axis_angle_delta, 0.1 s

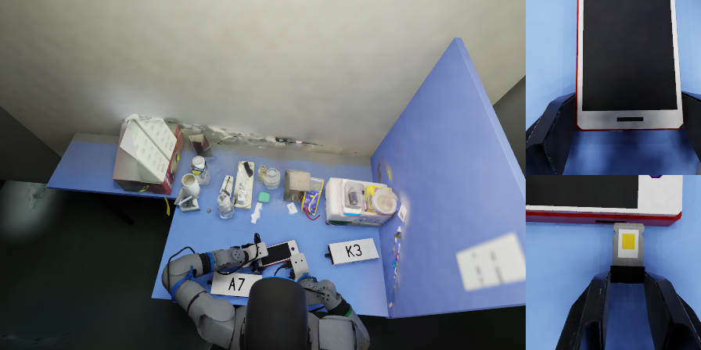R 186 -78 28, 49 17 -86, 35 -94 2, 23. L 226 48 15, 21 -59 -78, -94 -34 1, 69. Camera 6 42 1026, 50 2 -87, 8 -100 2

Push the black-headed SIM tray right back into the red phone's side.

right position: -0.6 0.7 -0.5; rotation: 0.69 0.61 0.39 1.4; gripper: 1.3
left position: 0.0 0.0 0.0; gripper: 5.8
